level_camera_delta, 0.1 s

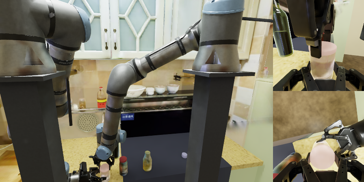R -218 729 762, 0 100 -1, -100 0 5, 69. L -223 779 762, 89 22 39, 40 0 -91, 65. Camera 815, 0 23 97, 100 0 0

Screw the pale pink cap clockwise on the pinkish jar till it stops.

R500500500500557500498 L500500500500500500461
